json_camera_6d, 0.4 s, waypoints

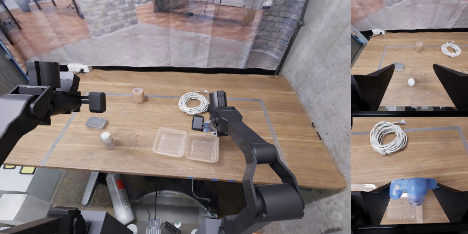R 164 45 747, 9 14 99, 99 12 -10, 78. L -303 -59 593, 5 -18 98, 100 5 -4, 86. Camera 702, 0 -65 -76
{"right": {"position": [0.164, 0.045, 0.747], "rotation": [0.138, -0.982, 0.131, 0.987, 0.124, -0.103], "gripper": 0.078}, "left": {"position": [-0.303, -0.059, 0.593], "rotation": [0.038, -0.983, -0.178, 0.998, 0.046, -0.044], "gripper": 0.086}}

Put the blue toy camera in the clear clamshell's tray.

{"right": {"position": [0.114, 0.095, 0.732], "rotation": [0.115, -0.984, 0.133, 0.991, 0.104, -0.087], "gripper": 0.037}, "left": {"position": [-0.303, -0.059, 0.593], "rotation": [0.038, -0.983, -0.179, 0.998, 0.047, -0.044], "gripper": 0.086}}
